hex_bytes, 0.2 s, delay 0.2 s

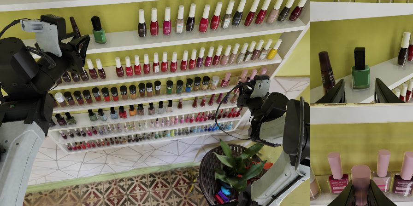R 348 599 510, -15 10 98, 99 0 15, 16. L -192 319 426, 36 0 93, 93 0 -36, 33. Camera 677, 0 82 57, 100 0 0

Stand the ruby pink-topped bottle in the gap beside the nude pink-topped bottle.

8037F88FB800800800E517E58098D1800800800ADF
